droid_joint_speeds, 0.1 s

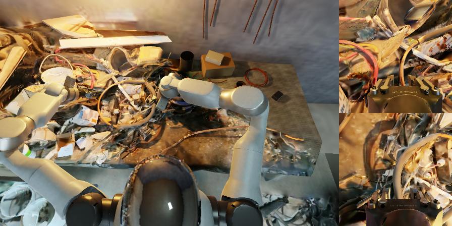R joints -144 -80 90 78 10 9 -45, 559 84 164, 19 32 -93, 28 89 36, 46. L joints 142 30 -68 -64 -92 15 29, 670 444 150, 59 -30 -75, -46 -89 0, 34. Camera -38 -15 1166, 49 1 -87, 3 -100 0

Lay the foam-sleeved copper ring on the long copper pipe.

[-0.19, -0.13, -0.07, -0.19, -0.10, -0.01, 0.12, 0.53, 0.35, 0.23, -0.08, 0.28, -0.17, -0.18, -0.01, 0.66]
